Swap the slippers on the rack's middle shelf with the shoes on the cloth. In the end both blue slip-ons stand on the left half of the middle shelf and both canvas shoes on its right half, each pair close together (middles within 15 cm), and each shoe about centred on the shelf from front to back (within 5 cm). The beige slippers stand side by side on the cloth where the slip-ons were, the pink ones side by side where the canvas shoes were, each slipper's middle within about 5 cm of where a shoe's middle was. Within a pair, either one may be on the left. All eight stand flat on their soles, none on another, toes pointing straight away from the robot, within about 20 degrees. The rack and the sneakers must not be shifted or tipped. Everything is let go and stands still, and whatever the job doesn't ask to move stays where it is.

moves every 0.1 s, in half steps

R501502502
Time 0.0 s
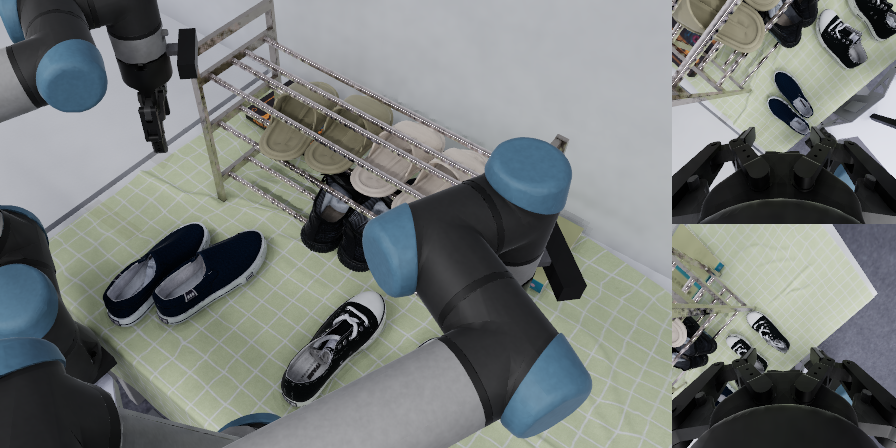C551 R545676350501600499514498401085 L429676444499600499514499401085

R505508509500496496500
R512518519499492489500
R515530530500490482500
R516538541500488478500
R514542549500486473500
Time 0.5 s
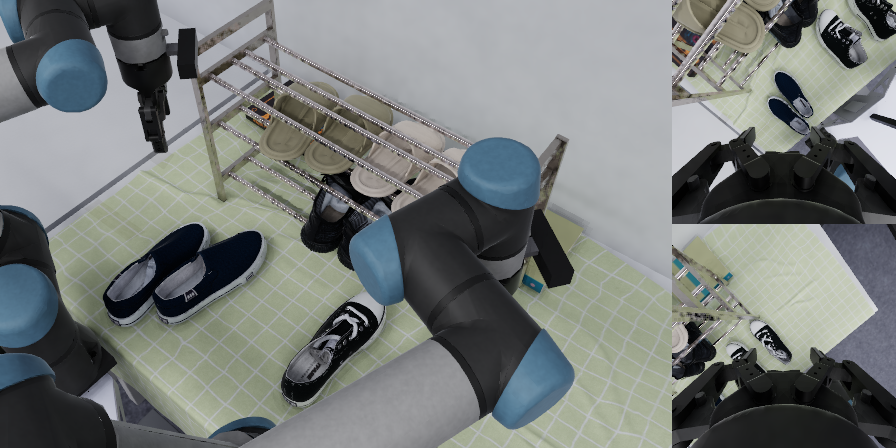C551 R548680356513599500520497402085 L429676444499600499514499401085

R510546555501482470500
R504546561504482469500
R495544565508482467500
R484540566510484466500
R476538564512484467500
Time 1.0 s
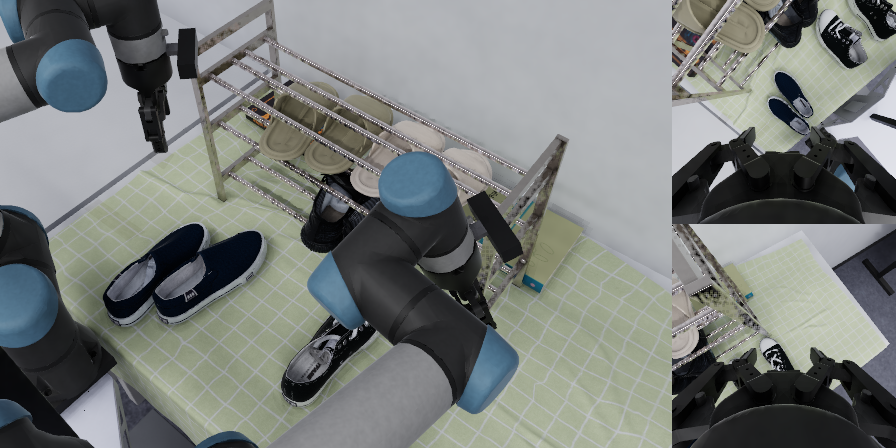C551 R548689371539592509532495406085 L429676444499600499514499401085

R467532559513484469500
R461528551514484470500
R455522543515486472500
R454518532515488477500
R456514524515490481500
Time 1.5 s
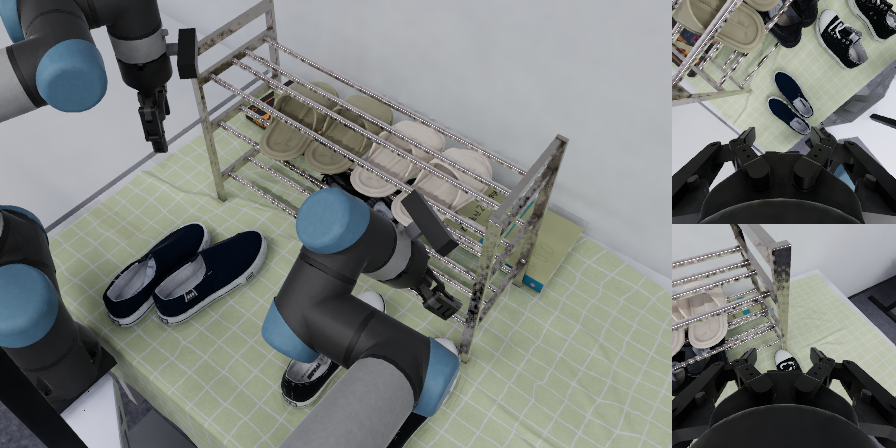C551 R539693382557579525542499409085 L429676444499600499514499401085

R462512517512492485500
R470510511510494488500
R479508504505498493500
R491508500
R496508497
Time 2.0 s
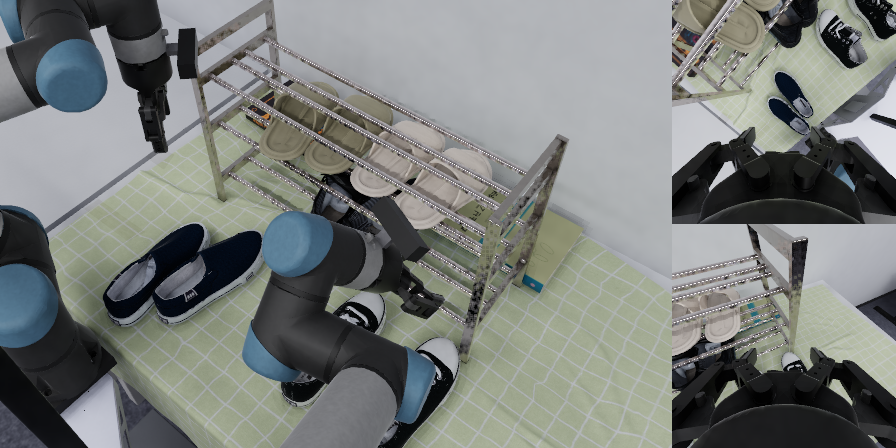C551 R534694384561572532545501411085 L429676444499600499514499401085

R499506498
R498506496
R498506496
R498506496
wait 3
R501500502
R503498510501498497500
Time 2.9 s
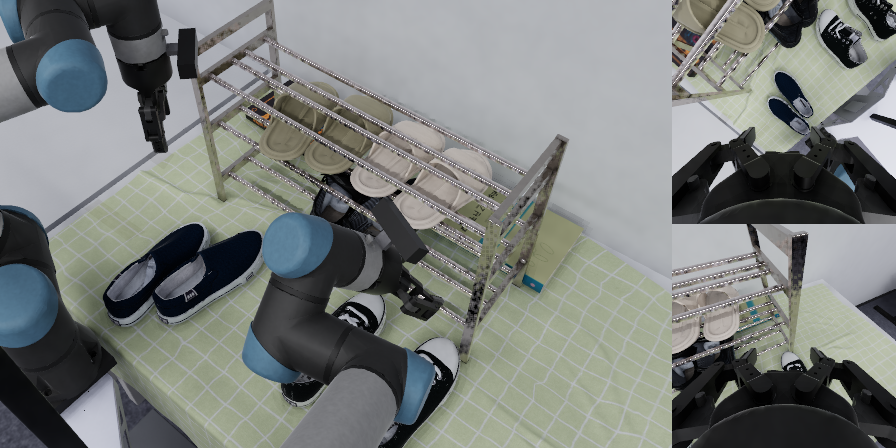C551 R534694384561573531545501411085 L429676444499600499514499401085

R505498520502494495500
R509496531504492491500
R511494539505492488500
R513494547508490485500
R511494553509488482500
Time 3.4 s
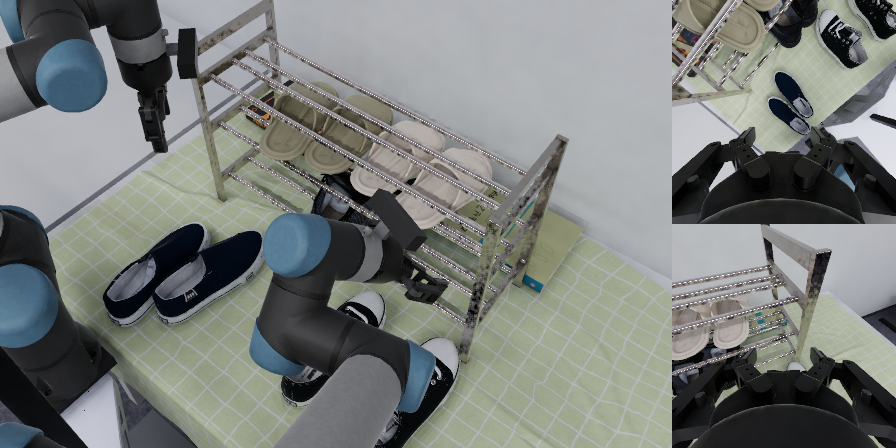C551 R536693392565565539551501414085 L429676444499600499514499401085

R510494555510488479500
R506494557510488479500
R506496555512488478500
R503498555512488476500
R498500550512488476500
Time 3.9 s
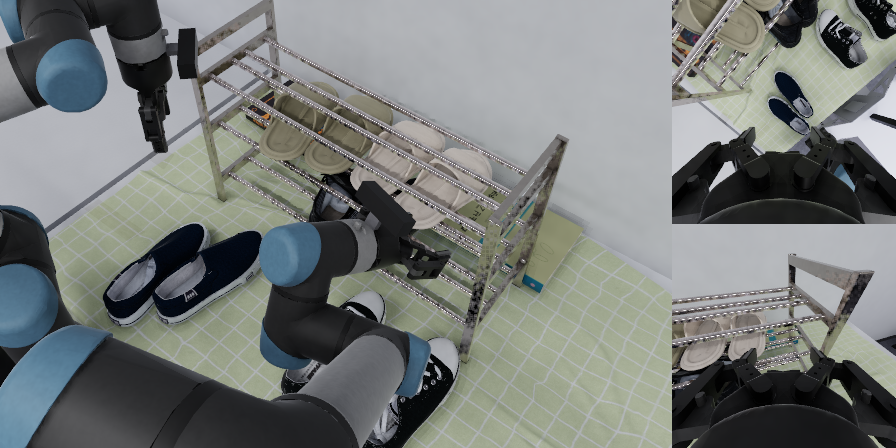C551 R537693404571549550558499419085 L429676444499600499514499401085

R494502546512490476500
R489502539512490476500
R486506534512492476500
R484508526512492476500
R482510518513492478500
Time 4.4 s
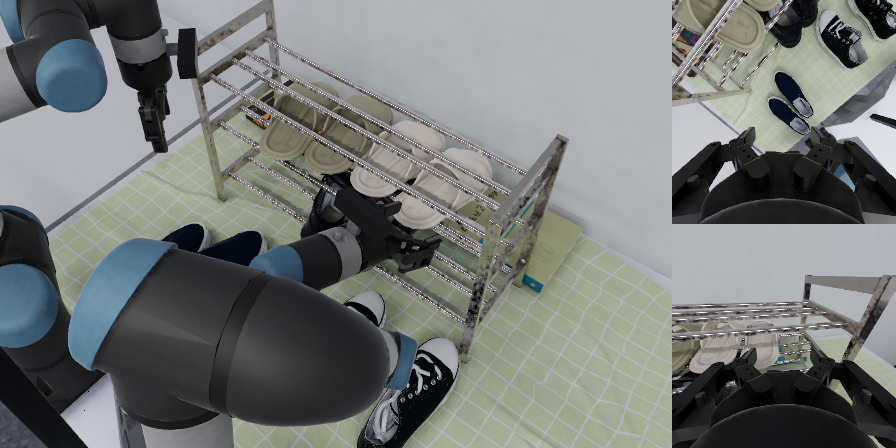C551 R534694412575530560563495423085 L429676444499600499514499401085

R481510512512494480500
R480512505511496481500
R480512501510496484500
R481512498510496484500
R483512497507498487500
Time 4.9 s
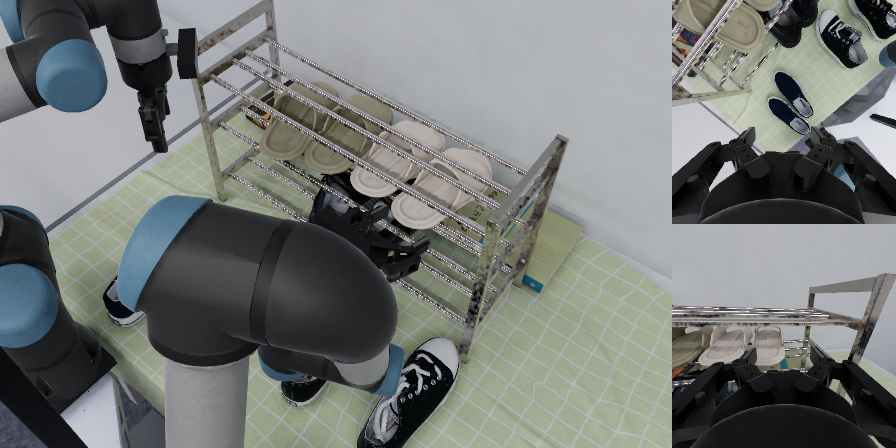C551 R530696412575514564565493425085 L429676444499600499514499401085

R487512496506498490500
R489508496505498493500
R495504498
R497502499
hold
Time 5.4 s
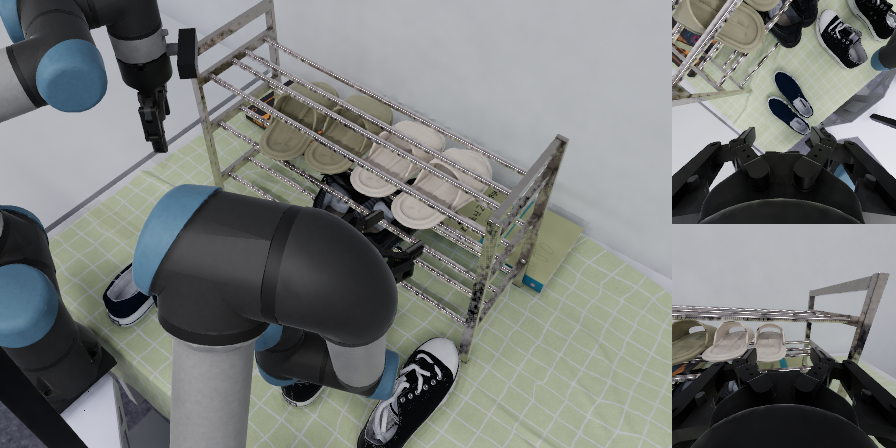C551 R528697412575509565566493425085 L429676444499600499514499401085

hold
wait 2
R509502509500500500481
R518504518500500500481
R525506523500500500483
R524506521
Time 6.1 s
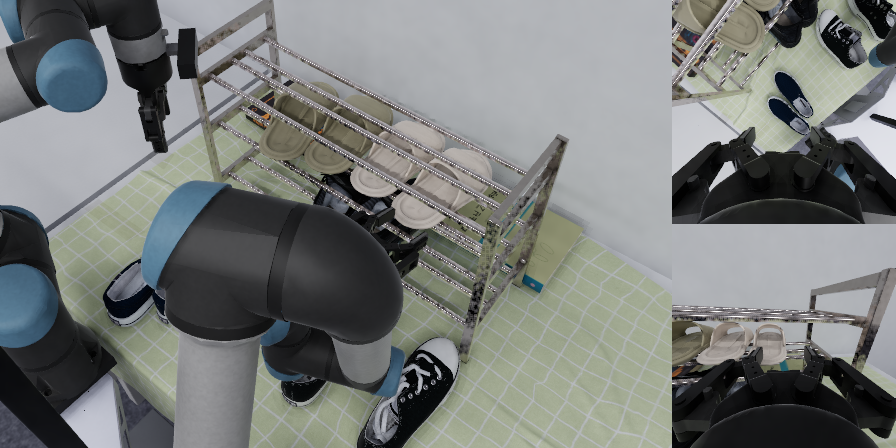C551 R531698414575508565566493425066 L429676444499600499514499401085

R526506520
R520506517
R520506517500500500481
R521506519500498500481
R527506522498498501483
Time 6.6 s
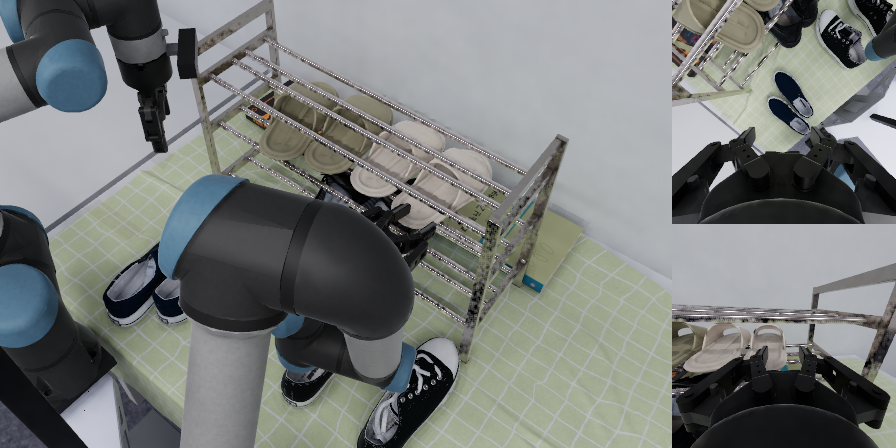C551 R536699418575508566566493425049 L429676444499600499514499401085

R527506522
R527506522
R522506516
R520506517499500498483
R522506518499500498483
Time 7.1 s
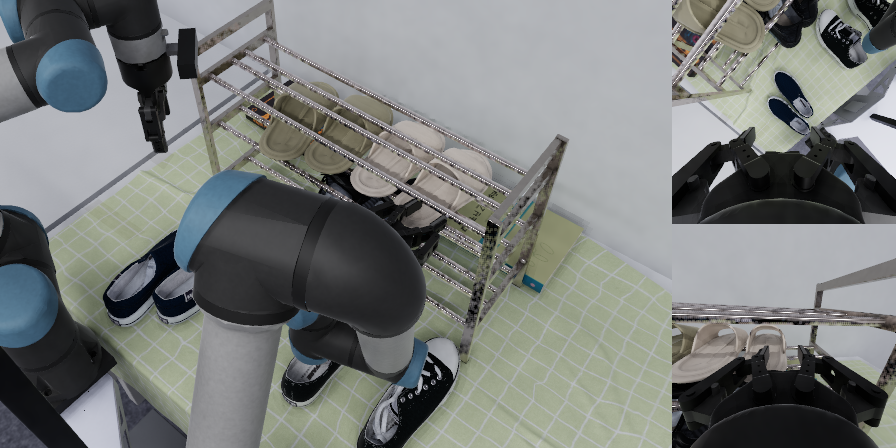C551 R541700423575509566567492426039 L429676444499600499514499401085

R527506522500500500485
R527506522
R525506523
R525506523
R519506515
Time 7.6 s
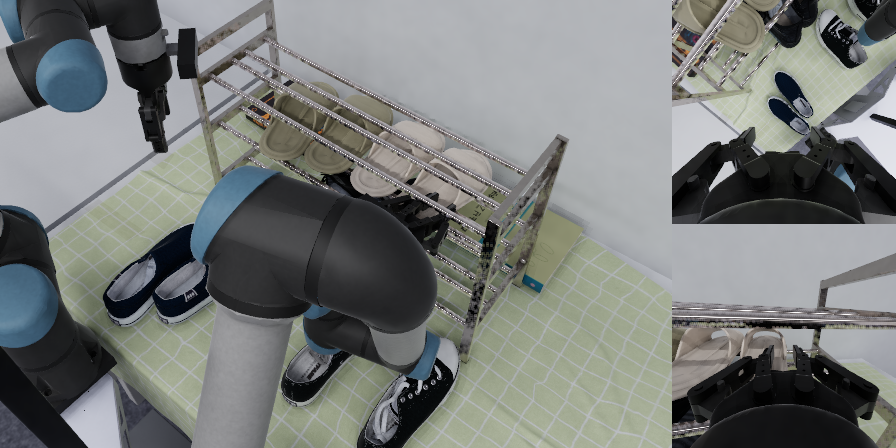C551 R547701427575508566567493426031 L429676444499600499514499401085

R519506515
R520506517
R527504522
R527504522
R524504521
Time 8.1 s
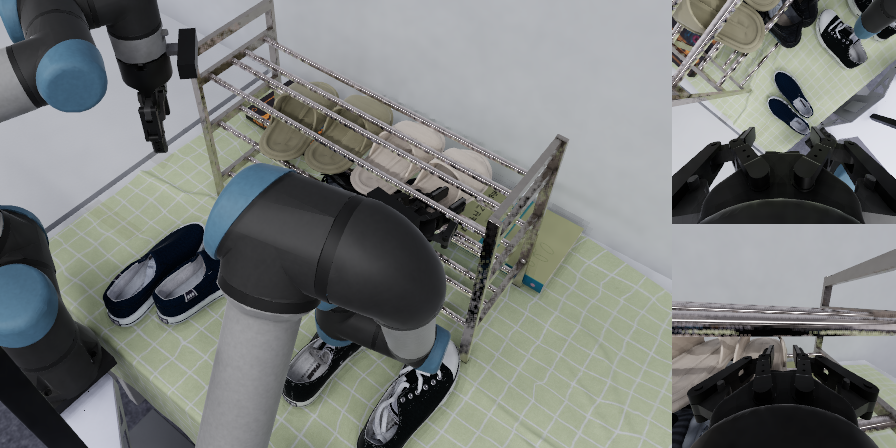C551 R551701431575508566567493426031 L429676444499600499514499401085

R517506516
R513504512
R512504510
R514504511
R510504506500500500469
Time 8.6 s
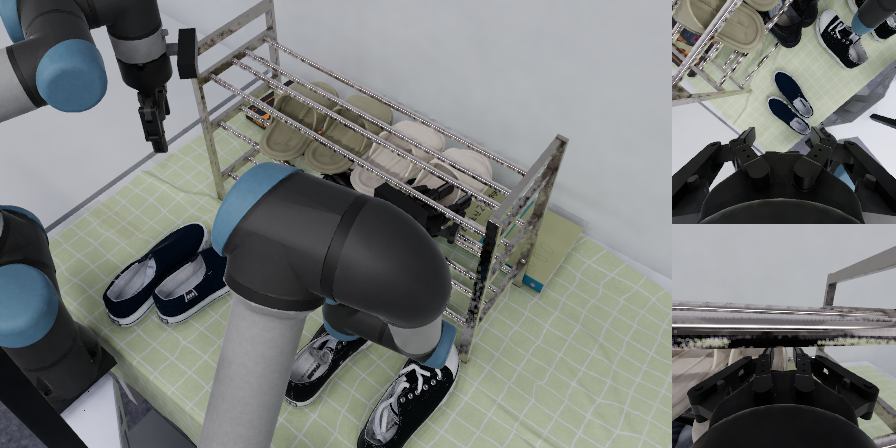C551 R554702434575508566567493426030 L429676444499600499514499401085

R506504504500500500469
R501502502500500500471
R501502502498500501486
R501502502498500501493
R500502500500500500492
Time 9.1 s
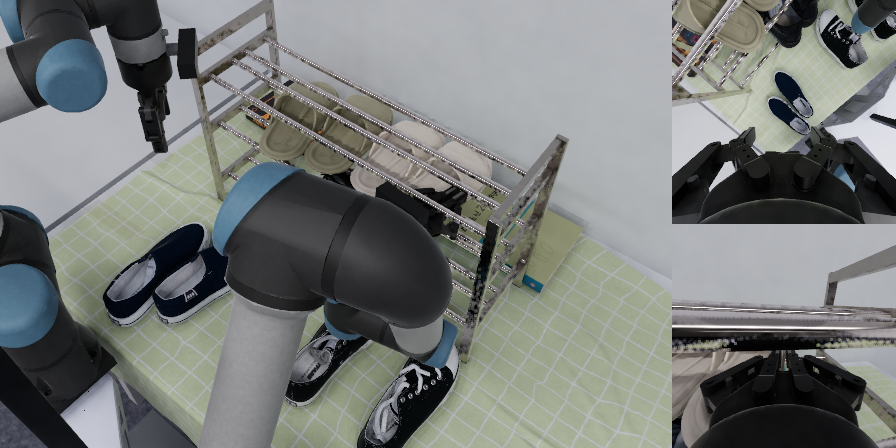C551 R554702434575509566567493426008 L429676444499600499514499401085

R500502500500500500492
hold
hold
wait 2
R498494496
R495488494
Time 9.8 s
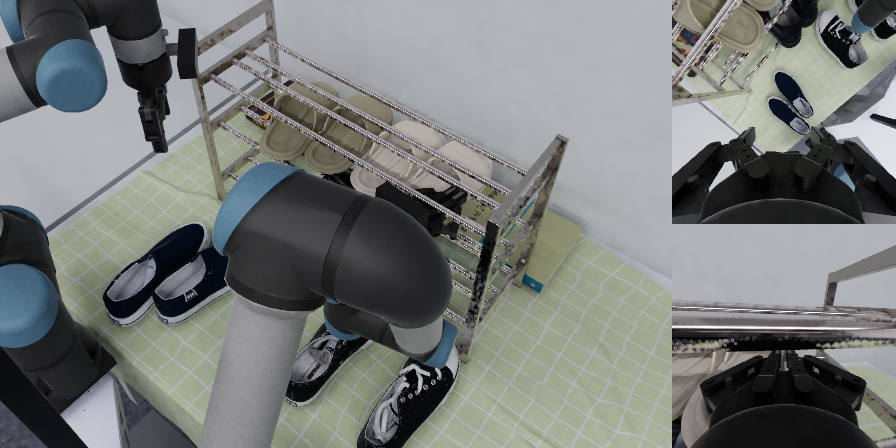C551 R554701434575509566567492426008 L429676444499600499514499401085

R488490486
R483494479
R480496474
R478494473
R478494473
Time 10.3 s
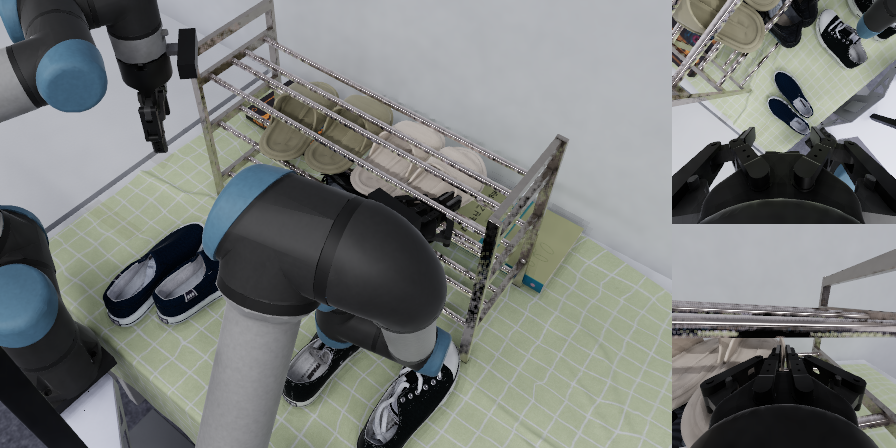C551 R551701429575509566567492426008 L429676444499600499514499401085

R478494473
R478494473
R483494479
R483494479
R482494478
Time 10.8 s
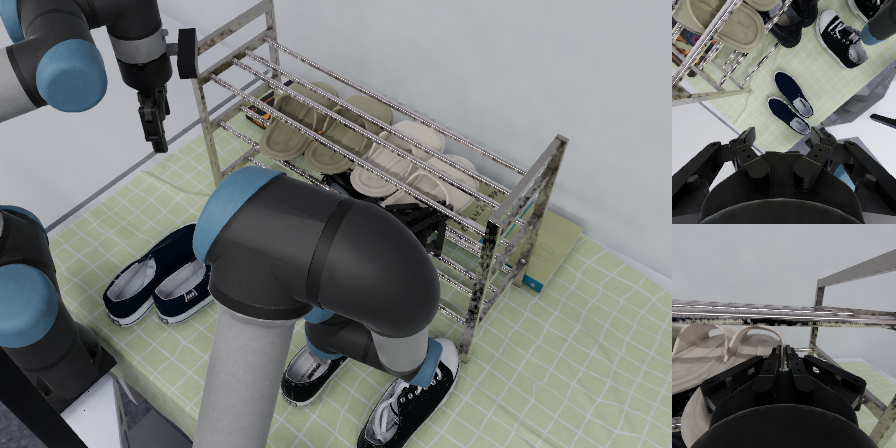C551 R546701424575510566567492426008 L429676444499600499514499401085

R478492473
R478492473
R478492473
R478494473
R478494473
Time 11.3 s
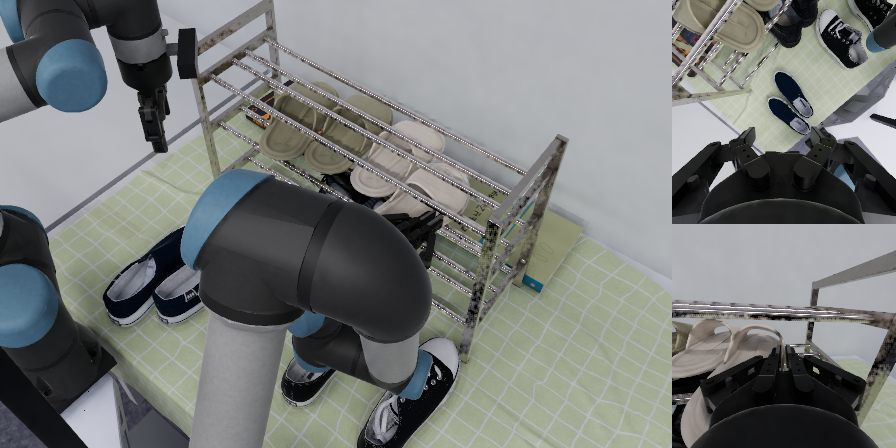C551 R542701418575510566567492426008 L429676444499600499514499401085

R483494479
R483494479
R480494479
R478494473
R478492473
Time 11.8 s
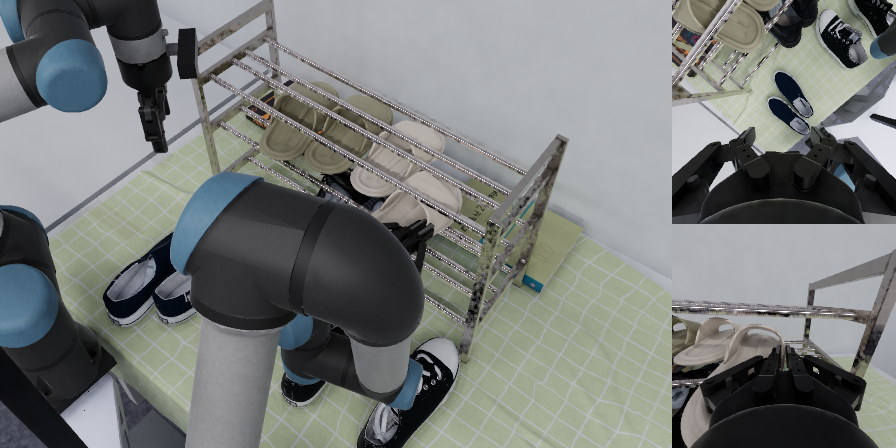C551 R537701413575510566567492426008 L429676444499600499514499401085

R478492473
R478494473
R478494473
R483494479
R483490479
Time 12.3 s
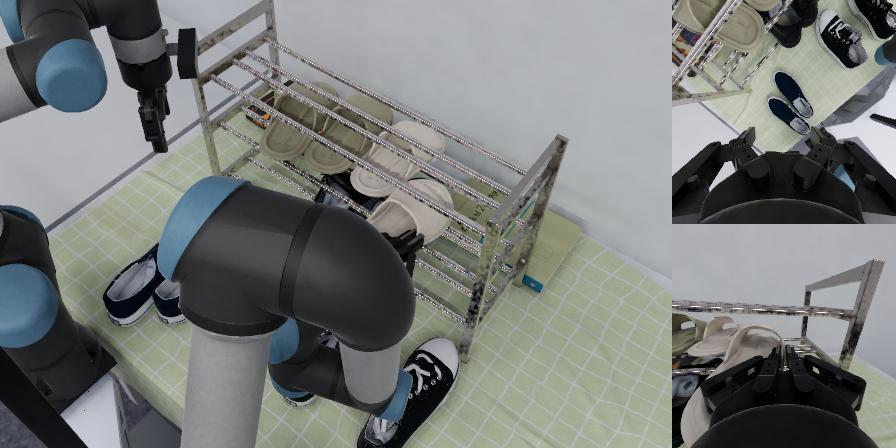C551 R533700408575510566567492426008 L429676444499600499514499401085

R484488477500498500492
R482486473
R482486473498498501492
R480486474
R479486472498500501492
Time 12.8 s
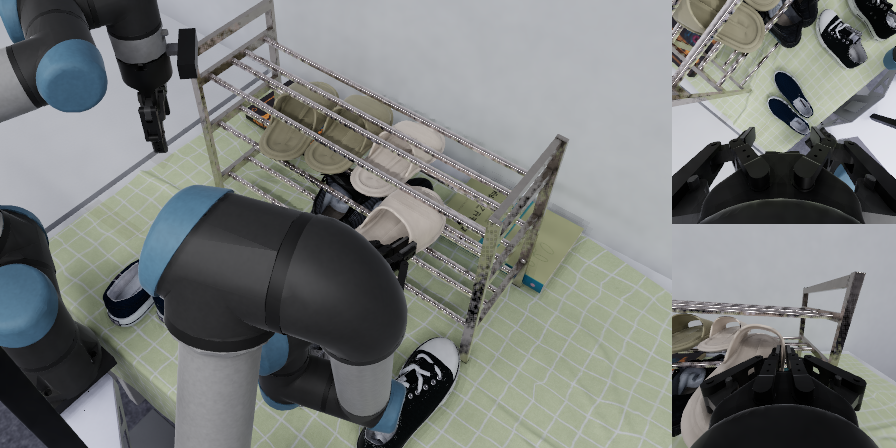C551 R529698403574511567567491427008 L429676444499600499514499401085

R480488474498500501492
R488492481
R489490483498498501492
R486488480
R483482475497500499492
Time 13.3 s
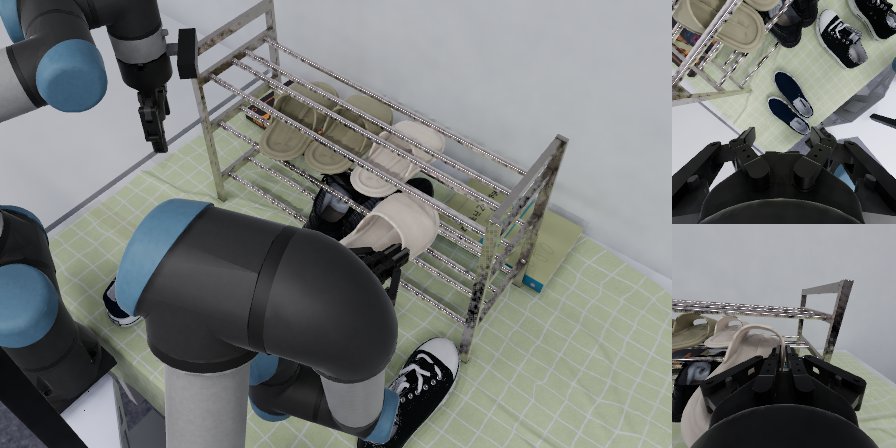C551 R526696398573513567568490427008 L429676444499600499514499401085

R482484473
R482484473497500499492
R480486474
R483484475498498501492
R489490483
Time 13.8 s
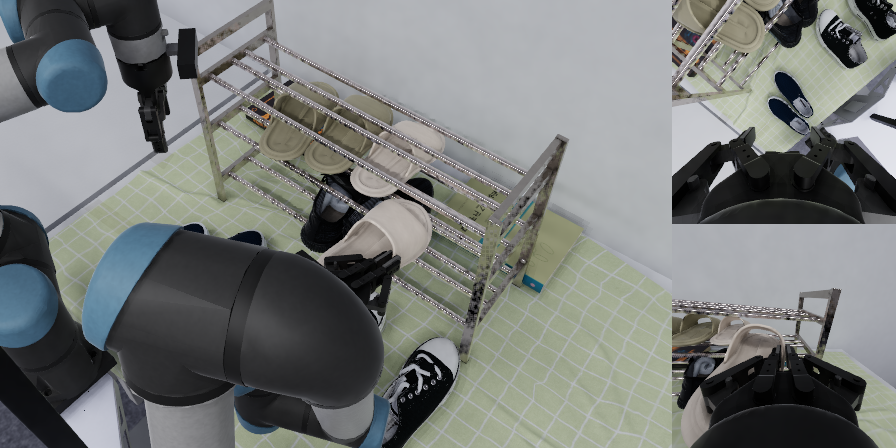C551 R522693392573514567568488428008 L429676444499600499514499401085

R477470463496498500492
R460450439492500497492
R455418429492500493492
R466408441495500489492
R489394470501502484492
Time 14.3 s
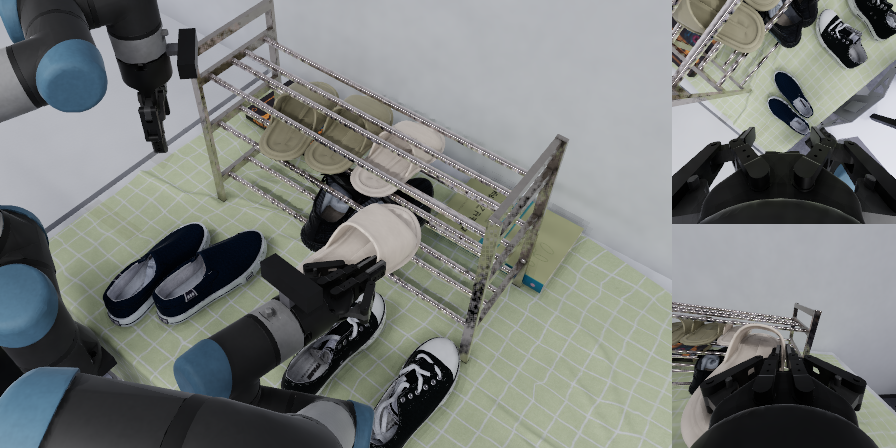C551 R515679381574515566568481429008 L429676444499600499514499401085

R504388491504502480492
R509426504502502486492
R504466500501500493492
hold
hold
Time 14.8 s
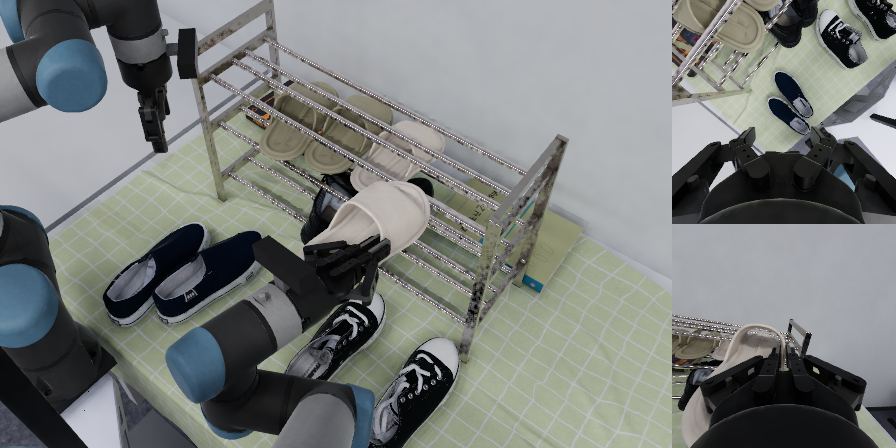C551 R516668380575508566566476428008 L429676444499600499514499401085

hold
hold
R505496515
R528490560
R559486618
R596486664
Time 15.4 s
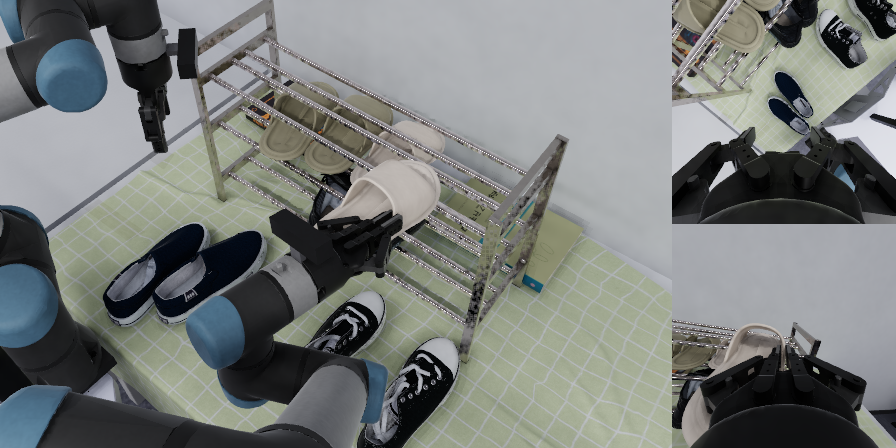C551 R523666394575508566566477428008 L429676444499600499514499401085

R627496685501500502492
R650508682
R657522660
R640526622502500499492
R596524575
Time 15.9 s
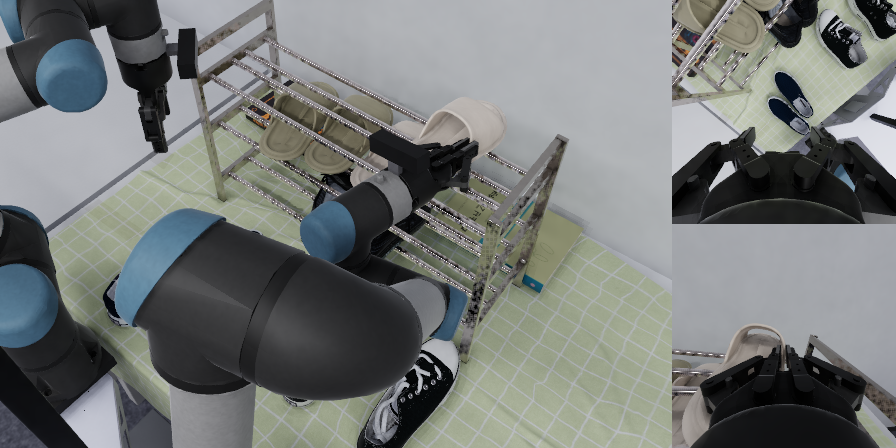C551 R554669430575508566566478428008 L429676444499600499514499401085

R543512532
R511504508
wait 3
R500506500
R500512500
R500518500
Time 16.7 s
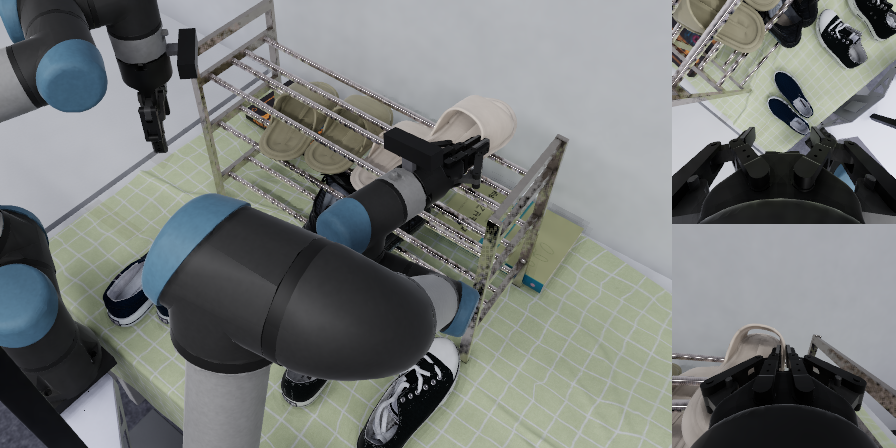C551 R558670432575508566566478428008 L429676444499600499514499401085

R500520500
R500514500500500500522
R500508500500500500522
R500502500500500500522
R500502500498500501511
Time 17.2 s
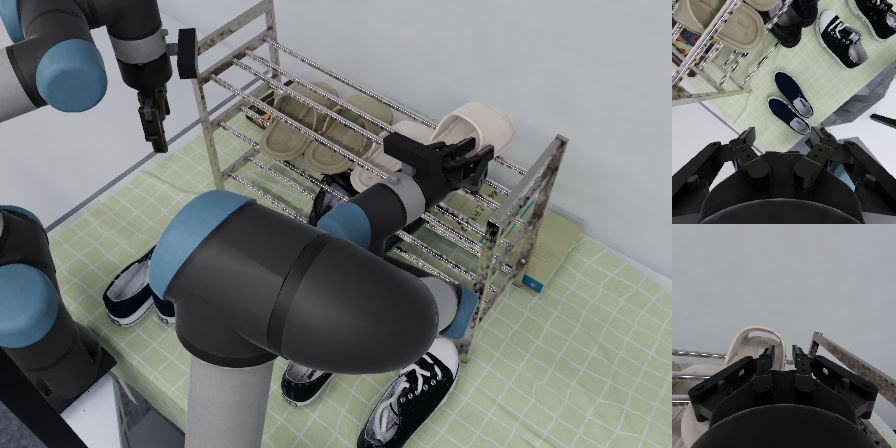C551 R558673433575507566566478428030 L429676444499600499514499401085

hold
hold
hold
hold
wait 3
R471474474
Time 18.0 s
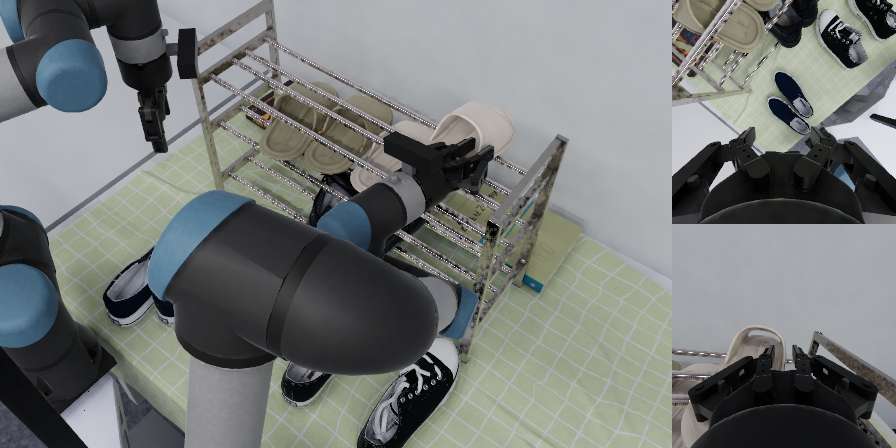C551 R557673432575508566566478428030 L429676444499600499514499401085

R443448448
R421428437504498498500
R421430446504496496500
R420432453506494495500
R419432456504496496500
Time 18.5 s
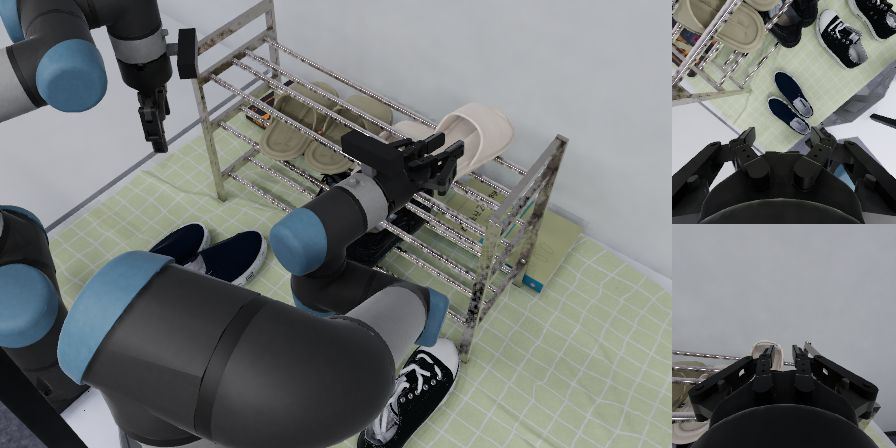C551 R541658420573505568567478429030 L429676444499600499514499401085

R419432456
R418430456504502498500
R418430456
R417432459504502500500
R448456472
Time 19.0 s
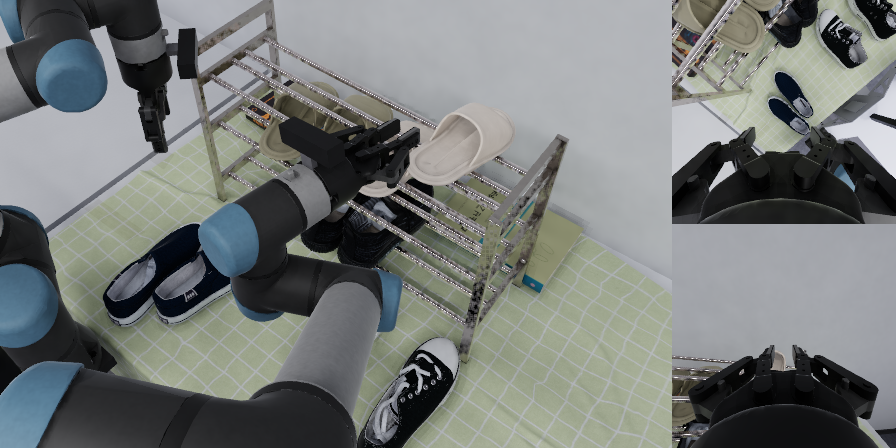C551 R522643410574503567566478428030 L429676444499600499514499401085

R477480489
hold
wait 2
R498512510
R493550530502496504500
R484606557504494507500
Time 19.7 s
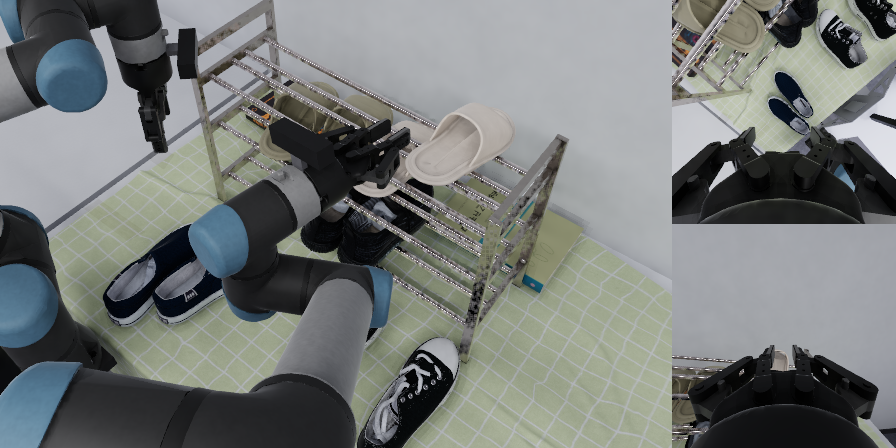C551 R520647413573503568567480429030 L429676444499600499514499401085

R475656571505490513500
R465688569503488514500
R461696556504488516500
R460686536503488514500
R465654520502492513500
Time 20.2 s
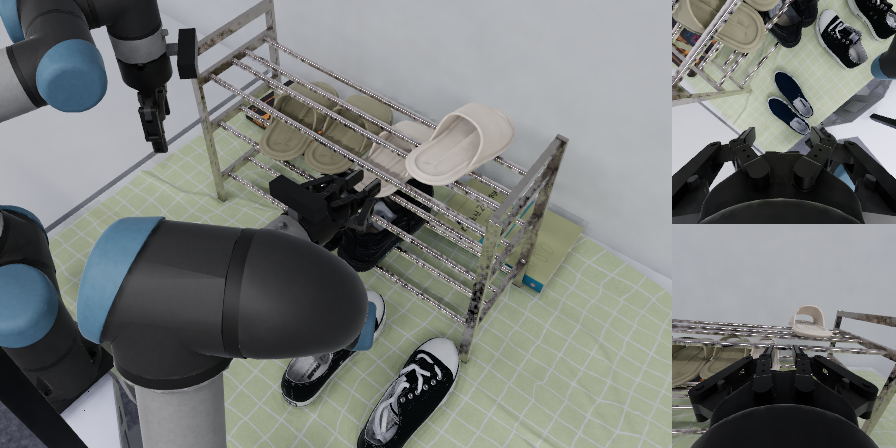C551 R513687426566508574575490434030 L429676444499600499514499401085

R476602505499494507500
R487546502
R497512499
hold
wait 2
R507504510
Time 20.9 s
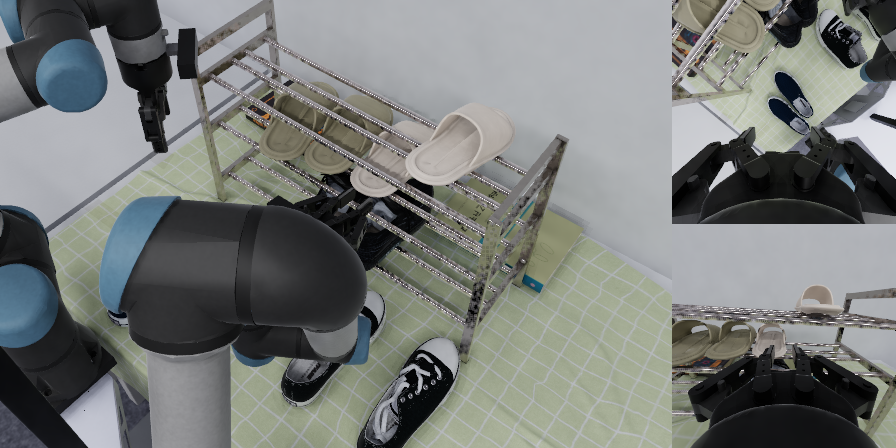C551 R511697426565510575576492436030 L429676444499600499514499401085

R515506517
R522506525
R522506525
R522506525
R522508525
